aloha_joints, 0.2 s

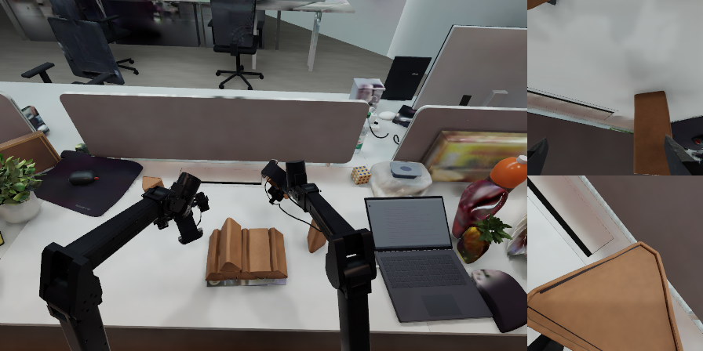R joints 15 125 105 -15 -3 -40, 601 -134 153, 76 26 -59, 60 -64 49, 61. L joints -23 105 91 -47 -22 135, 449 192 151, 51 17 -85, -45 89 -10, 87. Camera -72 -56 878, 69 -2 -72, 1 -100 3
[-0.406, 1.840, 1.589, -0.821, -0.381, 2.349, 0.99, 0.267, 2.184, 1.833, -0.255, -0.046, -0.695, 0.69]

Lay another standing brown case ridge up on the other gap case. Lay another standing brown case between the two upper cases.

[-0.377, 1.893, 1.622, -0.782, -0.499, 2.327, 1.00, 0.280, 2.113, 1.755, -0.240, -0.063, -0.829, 0.48]
